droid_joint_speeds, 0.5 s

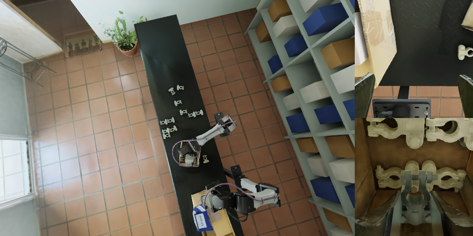R joints 18 102 75 -53 -16 -50, 318 -104 85, 8 31 -95, 94 -35 -3, 28. L joints -14 85 112 -86 -8 -11, 277 175 329, 52 1 -85, -1 -100 -1, 87. Camera 411 -145 1331, -4 -17 -98, -97 25 0

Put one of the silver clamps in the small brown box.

[0.01, 0.06, -0.13, 0.21, 0.02, 0.01, 1.00, 0.00, 0.00, 0.00, 0.00, 0.00, 0.00, 0.00]
